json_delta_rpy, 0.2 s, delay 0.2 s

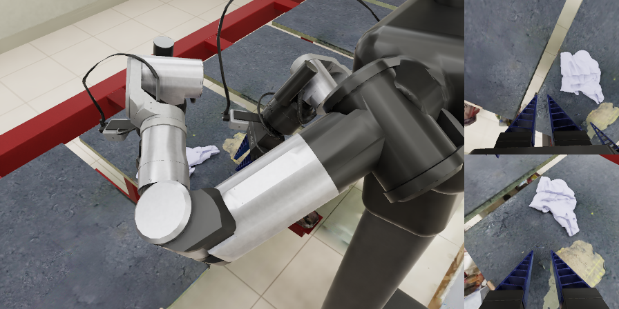R 321 106 42, 43 45 -78, 72 -69 -1, 37. L 385 301 103, 20 11 -97, 45 -90 0, 23. Camera -90 595 745, 45 -52 -73, -75 -66 0

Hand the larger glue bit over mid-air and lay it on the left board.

{"right": {"position": {"x": 0.3, "y": 0.7, "z": -5.4}}, "left": {"grip": 0.21}}
